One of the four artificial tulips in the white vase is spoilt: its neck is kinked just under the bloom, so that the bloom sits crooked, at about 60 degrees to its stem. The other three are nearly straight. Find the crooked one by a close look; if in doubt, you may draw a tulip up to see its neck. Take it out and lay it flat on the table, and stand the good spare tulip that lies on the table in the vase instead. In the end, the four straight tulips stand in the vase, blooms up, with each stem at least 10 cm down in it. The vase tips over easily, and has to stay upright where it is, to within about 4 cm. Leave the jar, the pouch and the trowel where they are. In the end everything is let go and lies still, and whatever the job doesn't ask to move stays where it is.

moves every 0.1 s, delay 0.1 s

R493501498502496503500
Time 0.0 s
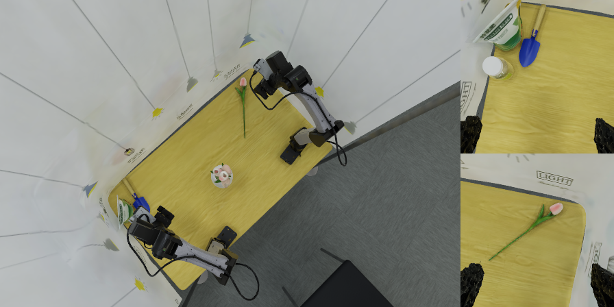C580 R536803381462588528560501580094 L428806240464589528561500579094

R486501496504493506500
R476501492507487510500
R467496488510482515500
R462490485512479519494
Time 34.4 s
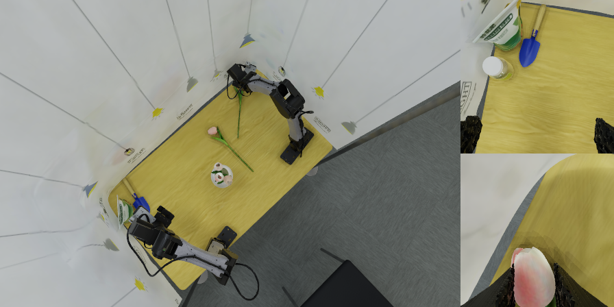C580 R520878414498591542592518465031 L428806240464589528561500579094

R503503497499500499488
R503503497499500499494
R503504497499500499494
R503498494499500499494
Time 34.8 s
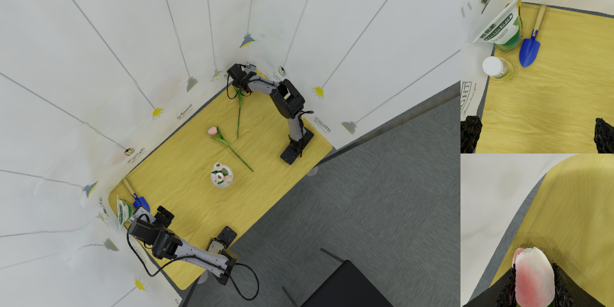C580 R519878414498591542592518465030 L428806240464589528561500579094

R504492492499500499504
R505482488
R507472483
R509458477
R511447472
R513444466
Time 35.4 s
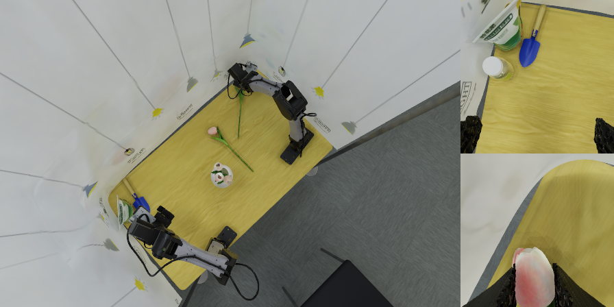C580 R520872412497591542592519466030 L428806240464589528561500579094

R516446464
R515463472498503497500
R513478481499503497500
R510487490499503497500
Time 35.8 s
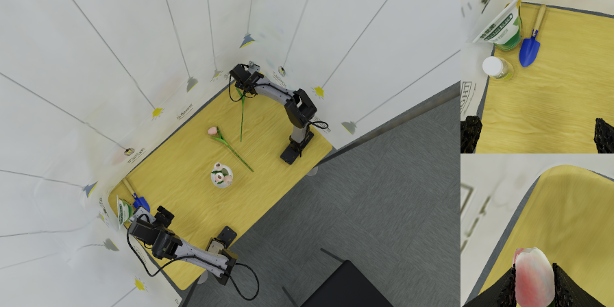C580 R522859404496591541593519467030 L428806240464589528561500579094

R507488493501503498500
R506487495501503499500
R505486496502503500500
R504486496502503500500
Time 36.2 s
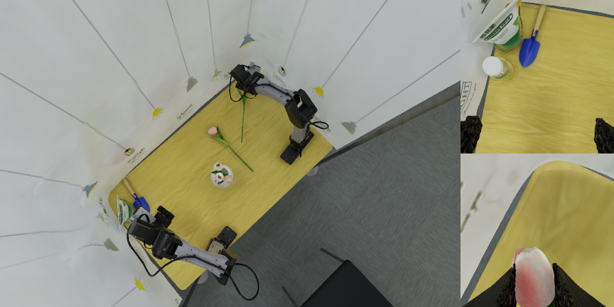C580 R523860403497592540593517466030 L428806240464589528561500579094

R504486496502503500500
R504486496502502500500
R504486496502502500500
R504486496502502499500
R504486496502502499500
R504486496502502500500
R504486496502502500500
R504486496502502500500
R504486496502502500500
R504486496502502500500
R504486496502502500500
R503487497502502500500
R502490499502502500500
R501494501
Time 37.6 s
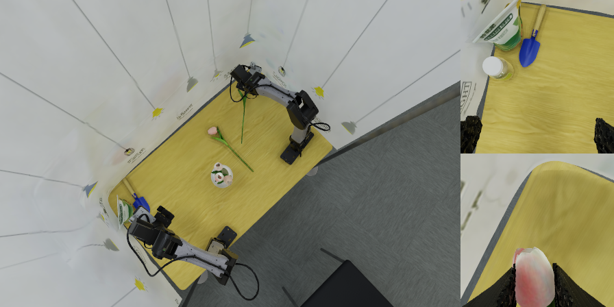C580 R524858402497592540592518466030 L428806240464589528561500579094

R501496502
R500496502
R500495502
R500496502
R492487501504498503500
R484478500505495507500
R472464497507491514500
